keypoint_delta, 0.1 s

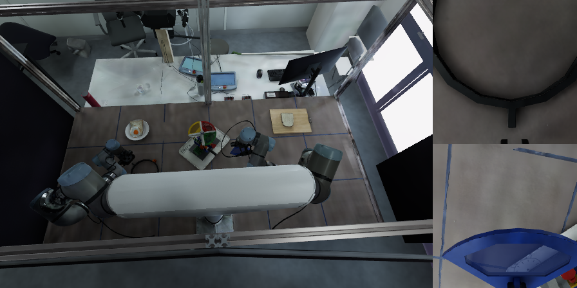R 147 1323 606, -7 97 23, -97 -1 -24, 8. L -685 1597 593, 0 100 0, -56 0 -83, 16. Camera 1651, 0 91 42, 100 0 0

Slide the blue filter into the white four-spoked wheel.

R473497506501499500516500507 L500500500503500504498500496
